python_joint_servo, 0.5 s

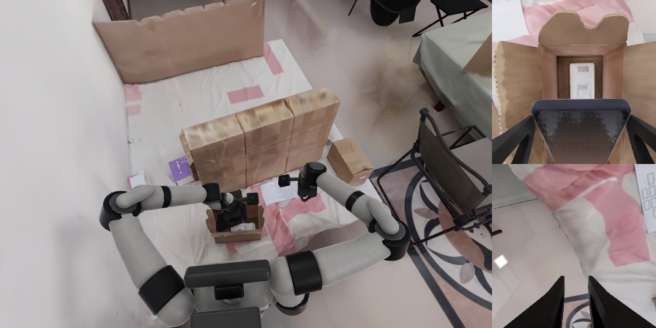R joints -84 75 -84 -114 13 39 -74, 334 -291 241, -18 3 -98, 96 -22 -18, 21. L joints -97 31 -102 -112 66 31 -18, 311 -35 203, 0 -36 -93, -100 1 0, 78. Camera -116 -43 1228, 54 -3 -84, -9 -100 -2
right.servo_j([-1.459, 1.309, -1.472, -1.986, 0.234, 0.685, -1.284])
right.gripper.move(0.021)
left.servo_j([-1.698, 0.546, -1.773, -1.963, 1.146, 0.547, -0.322])
left.gripper.move(0.078)

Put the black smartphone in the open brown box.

right.gripper.move(0.020)
left.servo_j([-1.472, 0.692, -1.880, -1.897, 0.920, 0.181, -0.302])
left.gripper.move(0.050)
